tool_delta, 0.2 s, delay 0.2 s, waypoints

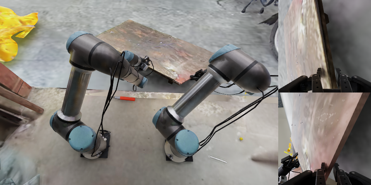R 437 987 676, -87 45 21, 35 85 -38, 23. L 73 952 768, 47 79 38, -58 61 -54, 35. Camera 1133, 1 88 48, 100 -1 0

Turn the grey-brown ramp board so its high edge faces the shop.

R508514469501502502477 L535485507501501503465
